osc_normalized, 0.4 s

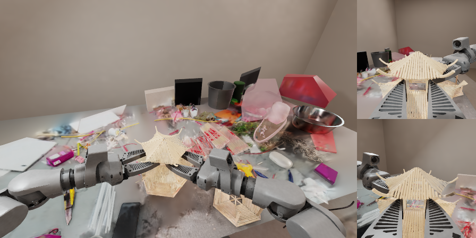R 250 47 199, 52 84 -15, 85 -52 1, 57. L 255 124 203, 48 -87 -15, -88 -48 -1, 55. Base. Camera -117 24 612, 84 1 -54, 2 -100 0

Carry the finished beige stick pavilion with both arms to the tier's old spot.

[-0.431, -0.151, -0.024, 0.002, 0.007, 0.002, 0.09, -0.432, -0.151, -0.023, -0.001, 0.003, 0.004, 0.14, 0.000, 0.000, 0.000]
